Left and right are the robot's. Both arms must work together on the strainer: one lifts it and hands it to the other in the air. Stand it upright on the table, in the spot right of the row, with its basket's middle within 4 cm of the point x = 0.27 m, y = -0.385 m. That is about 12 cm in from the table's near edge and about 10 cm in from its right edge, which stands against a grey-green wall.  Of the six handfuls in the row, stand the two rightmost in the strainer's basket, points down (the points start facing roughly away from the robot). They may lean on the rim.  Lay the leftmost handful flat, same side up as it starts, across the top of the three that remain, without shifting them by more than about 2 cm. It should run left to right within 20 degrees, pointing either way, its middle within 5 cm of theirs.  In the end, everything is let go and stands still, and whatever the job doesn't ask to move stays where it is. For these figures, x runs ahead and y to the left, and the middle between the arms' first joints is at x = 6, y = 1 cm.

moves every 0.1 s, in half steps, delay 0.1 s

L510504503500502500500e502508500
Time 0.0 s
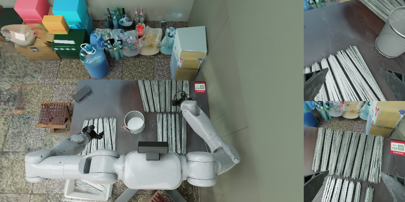C569 R552805373491582557599500516082e600750270 L407832322523581554593498462082e384709257

L538514514498512498500e504528498
L573526531497522494500e510556497
L598530552499526494500e518580502
L613530567500530496500e527594509
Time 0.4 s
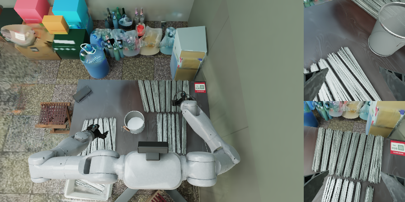C569 R552805373491582557599500516082e600750270 L419837326532582547586496449082e387718257

L621524582500530500500e538602520
L616518593500526504500e549604531
L610506597500522504500e558598540
L596496595501516506500e561584544
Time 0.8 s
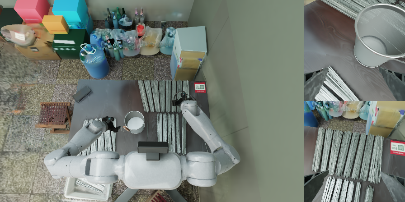C569 R552805373491582557599500516082e600750270 L441843341538585537573497432082e395736262

L579490586501510506500e557566544
L563488568500506504500e548548539
L539488544500504502500e531528525
L518492520e513512511
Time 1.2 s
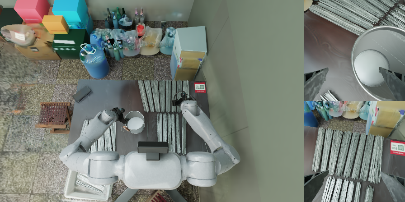C569 R552805373491582557599500516082e600750270 L454841354536587534569500428082e404747268

L503496508
hold
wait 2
L504508504500500500491
L507518507500500500491
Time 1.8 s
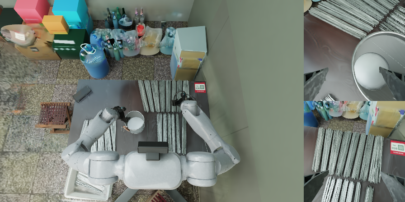C569 R552805373491582557599500516082e600750270 L454841355536587535569500428079e406748270

L513522509500500500486
L513522509500500500490
L513522509500500500485
L511522509500500500489
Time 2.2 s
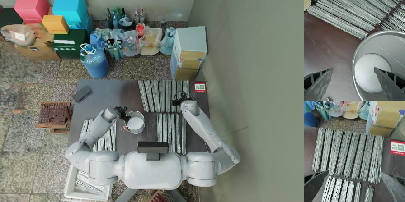C569 R552805373491582557599500516082e600750270 L456846357535587534569500428061e409751272

L513522509500500498485
L511522509500500498490
L511522509500500500486
L513522509500500500490
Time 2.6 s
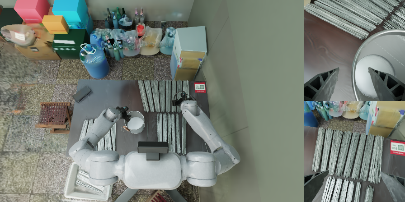C569 R552805373491582557599500516082e600750270 L457850359536587534570500428043e412753274

L513522509500500500486
L511522509500500500490
L513520509500500500486
L513520509500500500490
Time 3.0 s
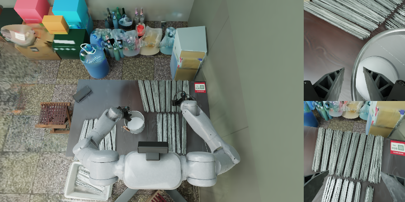C569 R552805373491582557599500516082e600750270 L459855360535587534570500428026e416755277

L509512505502502500475
L504504502500502500479
L500500500500500500492
L500500500500500500494
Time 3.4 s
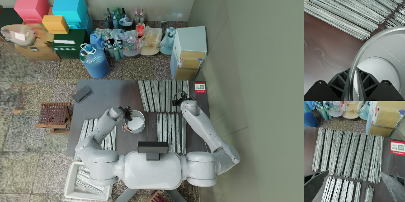C569 R552805373491582557599500516082e600750270 L461856361536587534569500428007e418755278

L500500500500500500494
L500500500500500500494
L500488500
L500478500
L500470502
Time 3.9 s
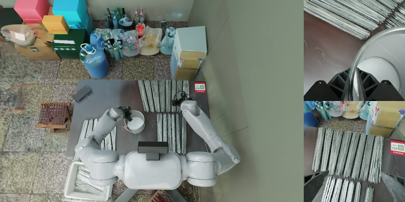C569 R552805373491582557599500516082e600750270 L460855360535587534569500428007e417755277

L500468504
L500468504
L502468504
L502466504
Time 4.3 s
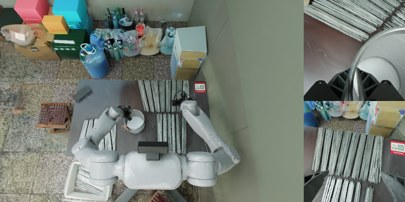C569 R552805373491582557599500516082e600750270 L460849361535587534569500428007e414753276

L500466502
L500480504
L500492504
L502496502
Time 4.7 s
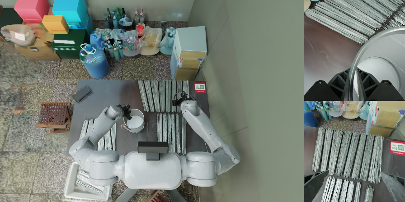C569 R552805373491582557599500516082e600750270 L460845361535587534569500428007e412752275

L502496502
L502496502
L500496502
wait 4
R492500501502498500500e500498502
R472500499504488500500e503496506
R443502496508476499500e505492512
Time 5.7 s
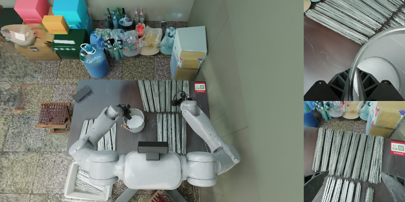C569 R549805373489581558598499519082e600750271 L460845361536587534569500428007e412752275

R420502488510466501500e510486517
R401506474510456501500e512482521
R393512457512448499500e514478523
R389520433510440497500e514476523
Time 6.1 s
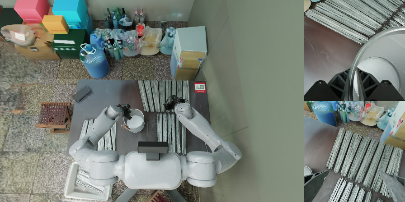C569 R529807368471576558588497548082e602747274 L460845361536587534569500428007e412752275

R396530408506434497500e516474520
R408536389502434498500e516472520
R431544374497434494500e516472518
R452544366495436494500e516474515
